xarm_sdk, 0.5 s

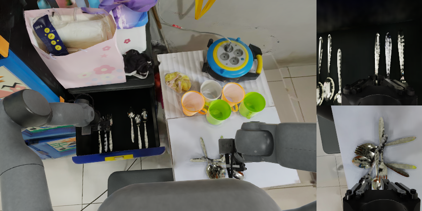R 213 -291 67, -6 -8 -100, 100 -8 -5, 24. L 447 199 -223, 0 -26 -97, 2 97 -26, 7. Camera 102 -17 976, 36 -2 -93, -6 -100 0
right.set_servo_cartesian([213.1, -291.4, 66.7, -177.2, 5.0, 85.8])
right.set_gripper_position(228)
left.set_servo_cartesian([447.1, 199.3, -222.9, -165.2, 0.1, 179.1])
left.set_gripper_position(66)

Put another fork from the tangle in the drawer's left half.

right.set_servo_cartesian([213.9, -289.5, 59.2, -177.6, 3.7, 85.7])
right.set_gripper_position(159)
left.set_servo_cartesian([447.7, 197.5, -222.3, -164.7, 0.1, 179.1])
left.set_gripper_position(209)
